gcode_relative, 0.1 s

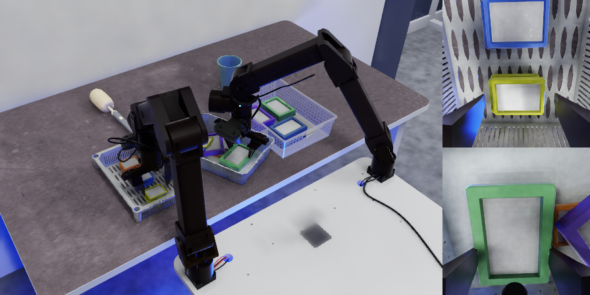R 284 -20 26, 1 -1 -100, 95 32 0, 66. L 283 265 38, 1 1 -100, 0 -100 -1, 69. Camera -592 658 955, 63 -44 -64, -57 -82 0

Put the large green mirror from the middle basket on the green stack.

T1 G91 G1 X-0.3 Y-0.4 Z8.5 A-0.1 B0.1 C0.3 S60.4
T2 G91 G1 X3.8 Y-9.5 Z9.0 A-1.0 B-0.3 C-3.0 S69.8
